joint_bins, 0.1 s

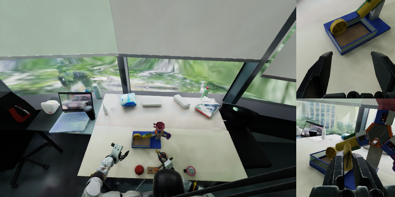R joints -21 -41 54 -24 20 -8 -26, 281 11 141, 79 59 16, 57 -81 16, 10. L joints -26 120 -55 -19 -96 -14 -23, 288 233 161, 76 -43 -50, -50 -87 -1, 49. Camera -73 66 1016, 70 4 -71, 6 -100 0

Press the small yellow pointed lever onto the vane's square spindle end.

128 134 125 119 137 142 117 0 128 128 128 128 128 128 128 155
